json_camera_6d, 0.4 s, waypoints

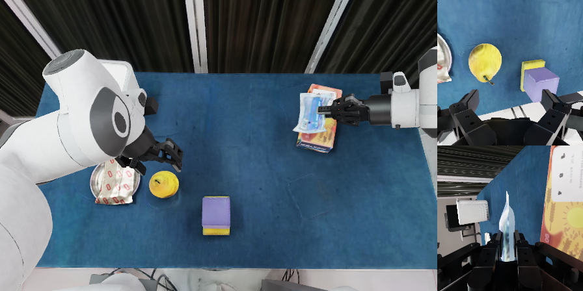R 282 -88 814, -86 -1 51, 46 41 78, 14. L -135 55 714, 30 55 78, 95 -11 -29, 85. Camera 865, 0 -36 -93
{"right": {"position": [0.282, -0.088, 0.814], "rotation": [0.219, -0.911, 0.348, 0.464, 0.411, 0.785], "gripper": 0.014}, "left": {"position": [-0.135, 0.055, 0.714], "rotation": [0.073, -0.825, 0.560, 0.952, -0.109, -0.285], "gripper": 0.085}}

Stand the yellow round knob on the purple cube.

{"right": {"position": [0.313, -0.109, 0.828], "rotation": [0.223, -0.909, 0.352, 0.528, 0.416, 0.740], "gripper": 0.000}, "left": {"position": [-0.147, 0.066, 0.738], "rotation": [0.023, -0.833, 0.553, 0.996, -0.030, -0.087], "gripper": 0.085}}
